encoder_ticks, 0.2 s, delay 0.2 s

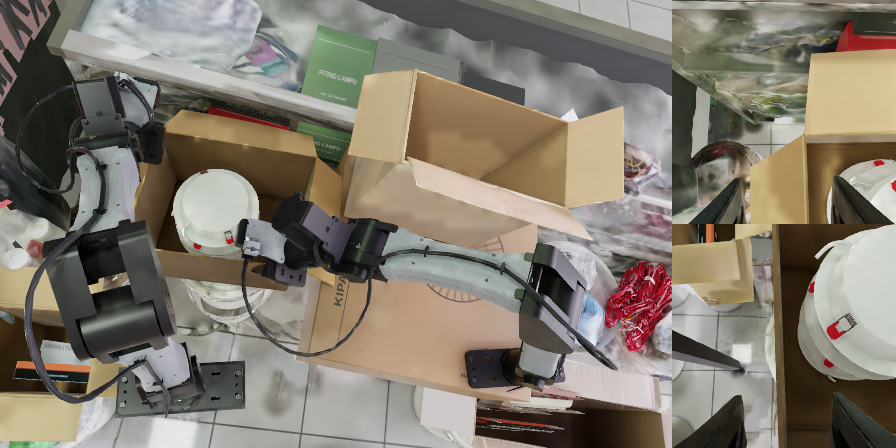R joints 64 119 88 -23 -9 -14, 207 179 74, 11 60 -79, 99 -16 2, 43. L joints 14 101 66 -19 12 21, 440 384 83, 60 -6 -80, -17 -98 -6, 43. Camera -5 206 892, 31 -19 -93, -6 -98 18
2779,3399,3045,1792,1944,1890,43,2206,3199,2798,1829,2180,2286,43

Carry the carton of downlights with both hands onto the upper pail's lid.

2767,3322,3072,1684,1922,1886,44,2232,3126,2837,1677,2229,2314,44
